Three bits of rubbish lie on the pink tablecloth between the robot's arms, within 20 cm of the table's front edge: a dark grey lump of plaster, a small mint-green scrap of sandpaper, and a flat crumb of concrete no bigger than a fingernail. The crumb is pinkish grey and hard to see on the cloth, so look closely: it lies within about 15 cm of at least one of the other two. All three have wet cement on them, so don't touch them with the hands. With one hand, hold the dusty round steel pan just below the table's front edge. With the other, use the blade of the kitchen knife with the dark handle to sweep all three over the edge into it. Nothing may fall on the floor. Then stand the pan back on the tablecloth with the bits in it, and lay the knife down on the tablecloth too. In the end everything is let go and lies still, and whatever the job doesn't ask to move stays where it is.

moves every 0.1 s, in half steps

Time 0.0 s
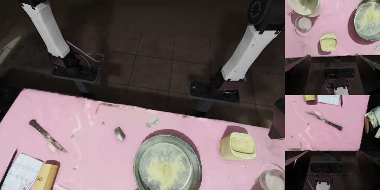C561 R402583301492590457401498513087 L574580271487587453402497521087

R501518498498488499473 L481514512500514494460
R503534497498478499473 L461526524500526487460
R505548496495468497483 L444536538501538481472
R507542494489462499500 L444526542494544479500
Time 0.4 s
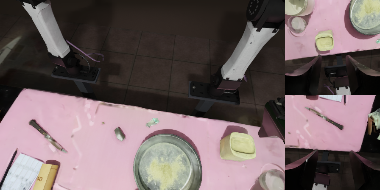C561 R402591301498592460400500505060 L566587275485590459406500535045

R507534489483458499500 L450520542491544478500
R509532487481456499500 L453522539491544478500
R510534484481454499500 L452526535493544477500
R510538484481454499500 L452530535493542477500
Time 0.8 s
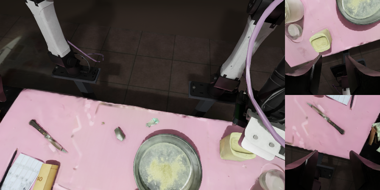C561 R403599301507590458401502487060 L557593282484591463419509557044

R511538486481454499500 L454530535493542477500
R511536486481454499500 L455528537491542478500
R511536486481454499500 L454528535491542478500
R511536486480454498500 L454528535491542478500
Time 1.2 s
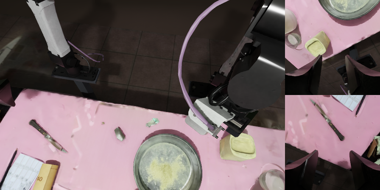C561 R403608301517589457406502467060 L547600289485593467437517576044

R511538488482454497500 L455528532493542477500
R513538488482454497500 L455530532493540477500
R513542488484454496500 L455530532494540479500
R513548488486454496500 L453536533495542476500
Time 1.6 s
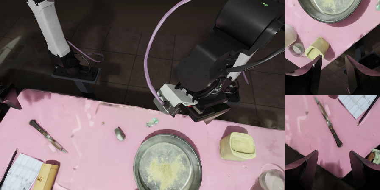C561 R404615300526586456414500449060 L538605296486594468459524588044

R511556488488454495500 L453540531497542476500
R512564490489454493500 L452544529496542474500
R512572492489454493500 L458552521496542474500
R512578492489454493500 L464558513496542474500
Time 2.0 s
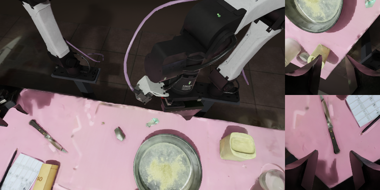C561 R404626300536585461426500432060 L530613301490595471483527595044

R513578494489458493500 L477564499497540476500
R511568495488466493500 L484562490496536480500
R509556495488472493500 L490554486497532482500
R509538495490478495500 L490538488496526487500
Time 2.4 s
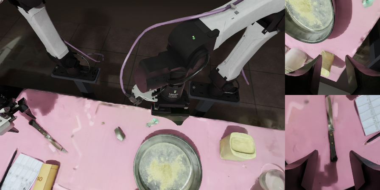C561 R404637299542584465438499422060 L527623301494596473501527596044

R509528495492484494500 L492530488497522489500
R512522498496488493500 L497526489497518490500
R514520504497490490500 L502526491497516490500
R514520506499492490500 L506524492499514490500
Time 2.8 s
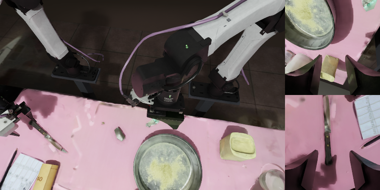C561 R404639298543583464442495419060 L525626299493596473508528596044

R515518508499492490500 L506522492499512490500
R515516508501494489500 L506520492499510490500
R515516508501494489500 L507522494499510490500
R515516508501496489500 L509520495499510490500
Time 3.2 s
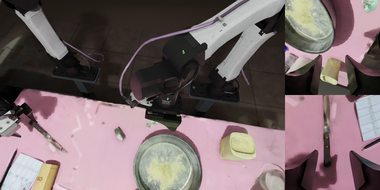C561 R404642298544583465444494417060 L525629298493596473514528595044

R516512510502496491500 L511514497499506490500
R516508510503498491500 L511508497500504492500
R514506511503498491500 L512506498500502492500
R516506510503498489500 L512504498500502492500
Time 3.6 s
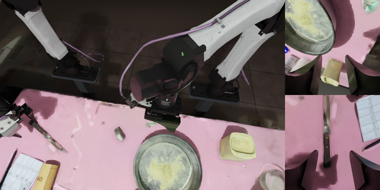C561 R404642298544583465445494417060 L524630298493596472516528595044

R516506510503498489500 L515504500502502491500
R514506511503498491500 L515506500502502491500
R512502511502500493500 L515504500502502491500
R509500510503500495500 L513504500500500494500
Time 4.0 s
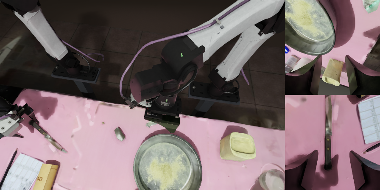C561 R405643298547581465445496416060 L525631298494596472517528594044

R507500510 L511502501
R504498507 L509502502
R504498507 L505500503
R504498505 L505500503
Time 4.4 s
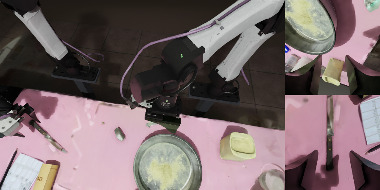C561 R405643298548581466445496416060 L525631297495596472517529594044

R501498504 L505500503
hold
hold
hold
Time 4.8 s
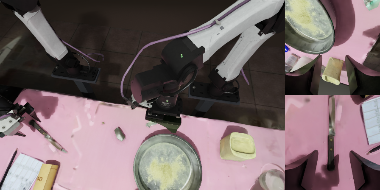C561 R406643299548581466445498416060 L526631298495596472518528594044

hold
hold
R499526504500500500484 L497526489
R500548508500500500484 L498550480
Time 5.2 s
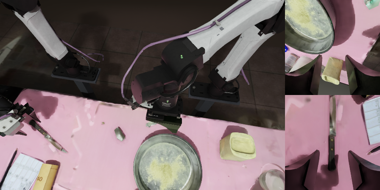C561 R406644300549581467445499416050 L527633298497596473517527595044

R500552506498500501490 L493554477
R492550494495500504500 L482550474497502505500
R486544481492500507500 L469540474495504510500
R486544481490500507500 L469538474495504512500
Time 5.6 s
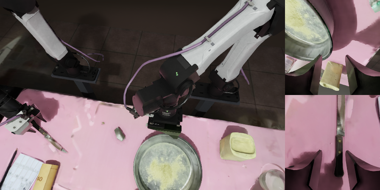C561 R408651303550581469445502417045 L528641295500597474518525595044

R486540481492500507500 L474534476497502509500
R486528481492498507500 L475520480497502511500
R485520479492500507500 L475516485497502511500
R486518481491500505500 L475516487497504511500
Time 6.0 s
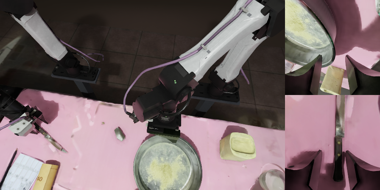C561 R407654303549581468445501417045 L528645293499596473517526595044

R489518484493500504500 L478520488498504509500
R490518486495500504500 L480522489498502509500
R492518486495498504500 L478522490498502509500
R492518486495498504500 L478520490498502509500
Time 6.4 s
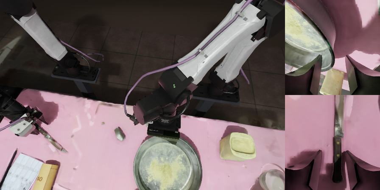C561 R407656302549581468445500417045 L528648293500596473518526595044

R492518488495498504500 L478514490498502509500
R492514488495500504500 L479508492498502509500
R492512488495500504500 L481504493498502509500
R492512488495500504500 L482504495500502508500
